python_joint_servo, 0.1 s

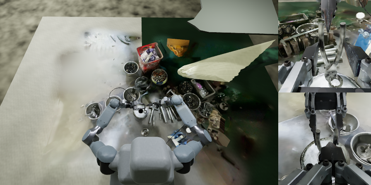R joints -31 45 -7 91 22 -16 -68, 456 -51 376, 2 85 -53, 100 -2 1, 0. L joints 35 -53 10 -81 -30 0 64, 451 -24 358, -1 -96 -27, -100 1 0, 39. Camera 60 46 1557, 41 -1 -91, -1 -100 1
right.servo_j([-0.538, 0.792, -0.129, 1.583, 0.391, -0.271, -1.188])
right.gripper.move(0.000)
left.servo_j([0.607, -0.932, 0.181, -1.406, -0.524, 0.002, 1.119])
left.gripper.move(0.039)

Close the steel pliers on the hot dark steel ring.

right.servo_j([-0.518, 0.797, -0.158, 1.564, 0.403, -0.253, -1.186])
left.servo_j([0.603, -0.933, 0.177, -1.411, -0.528, 0.005, 1.116])
left.gripper.move(0.000)
